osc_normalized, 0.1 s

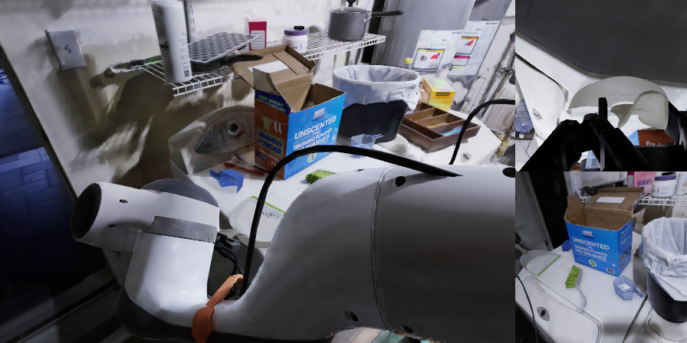R 387 343 80, 17 -64 -75, 96 26 -1, 51. Camera 11 535 570, 65 -48 -58, -59 -81 1

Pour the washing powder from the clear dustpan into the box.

[0.001, -0.001, -0.003, 0.000, 0.000, 0.000, 0.76]
